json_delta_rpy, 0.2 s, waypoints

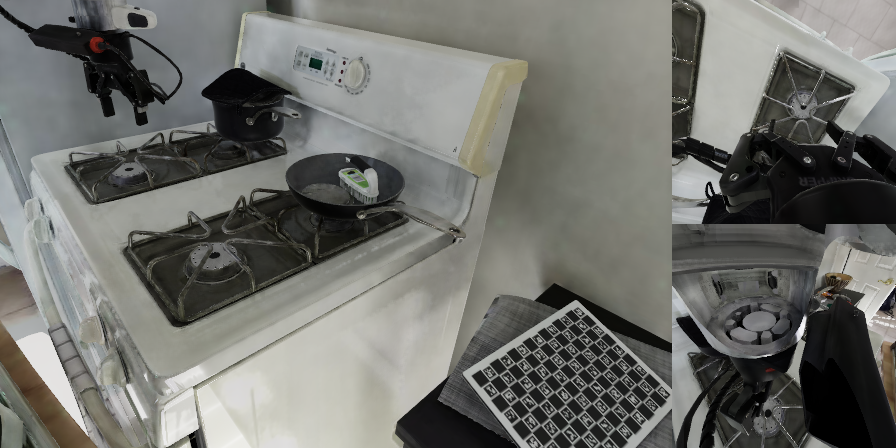R 435 382 115, 0 0 -100, -21 98 0, 88. Camera 62 -462 403, 66 53 -53, 64 -77 4

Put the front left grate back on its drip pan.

{"done": true}
